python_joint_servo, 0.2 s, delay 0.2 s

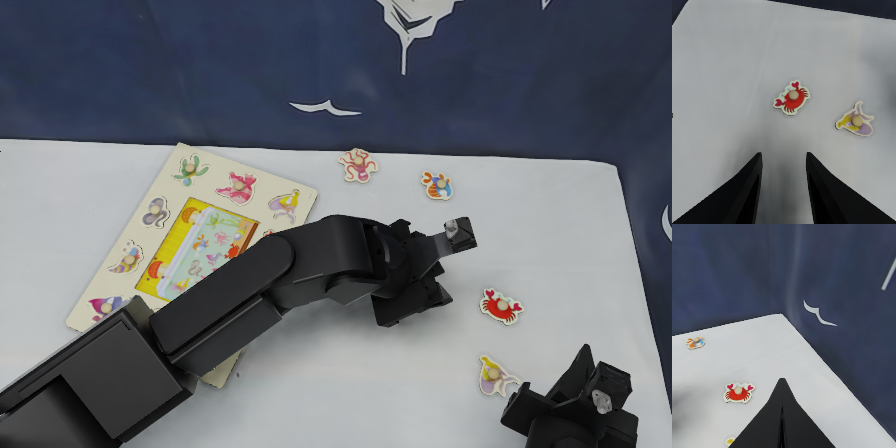R joints 28 4 14 -131 13 -37 31, 275 -259 149, 87 -41 -26, -42 -91 0, 0. L joints 32 -7 -53 89 36 -23 -59, 375 -132 80, 14 -68 -72, -98 -21 1, 34. Camera 96 -21 747, 47 1 -88, 3 -100 0
right.servo_j([0.485, 0.071, 0.242, -2.278, 0.225, -0.651, 0.534])
right.gripper.move(0.000)
left.servo_j([0.564, -0.130, -0.931, 1.546, 0.627, -0.399, -1.037])
left.gripper.move(0.034)

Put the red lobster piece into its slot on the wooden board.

left.servo_j([0.584, -0.048, -0.983, 1.438, 0.583, -0.411, -1.005])
left.gripper.move(0.035)
